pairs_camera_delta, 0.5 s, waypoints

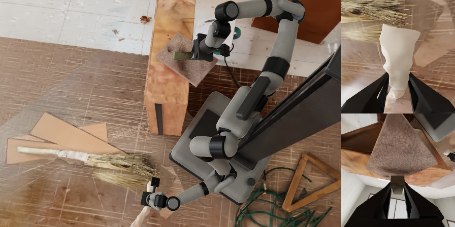R 95 -238 1167, -42 14 90, 1 99 -15, 28. L -111 453 1516, -20 27 94, 96 23 13, 40. Camera 1743, 0 -30 -95

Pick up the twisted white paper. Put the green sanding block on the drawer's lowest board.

R: position x=+88 y=-101 z=+53 rotation rx=+0.7 ry=+10.6 rz=+22.8 grip=-28 | L: position x=-49 y=-71 z=-90 rotation rx=-2.4 ry=-3.4 rz=+31.3 grip=-40
